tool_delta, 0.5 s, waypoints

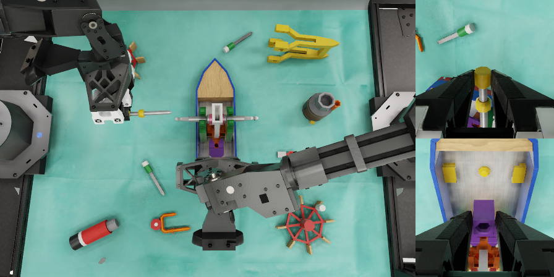R 15 615 54, 0 97 25, -100 0 0, 17. L -166 539 155, -2 92 -39, -6 39 92, 13. Camera 687, -1 98 19, 100 1 0

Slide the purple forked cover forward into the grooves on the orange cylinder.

R465500507500500502485 L500500500500500500487
